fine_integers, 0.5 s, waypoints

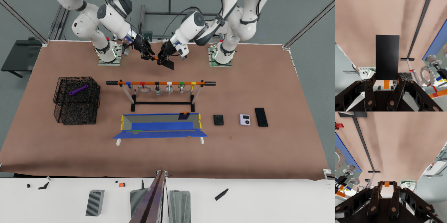R 253 -73 327, 1 58 -82, -100 1 0, 38. L 257 -33 300, 0 -58 -81, 100 0 0, 66. Camera 868 27 1050, -31 0 -95, -1 100 0
25333,-7275,32719,-18546,18792,5912,3831,25654,-3340,30032,18636,18683,-5986,6644

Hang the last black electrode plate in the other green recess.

25713,-5813,32225,-18547,18724,5992,3838,25656,-3339,30034,18630,18679,-6002,2672
